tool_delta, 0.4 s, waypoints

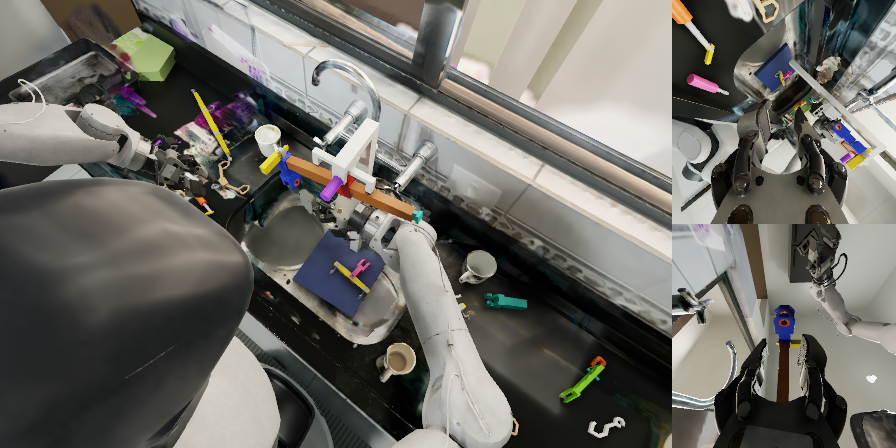R -57 676 430, -84 -8 54, -54 0 -84, 45. L -316 775 503, 70 72 -2, 63 -60 49, 29. Camera 931, 0 89 45, 100 0 0

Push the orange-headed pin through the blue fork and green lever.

R500500500500500500501 L540470508522508489501
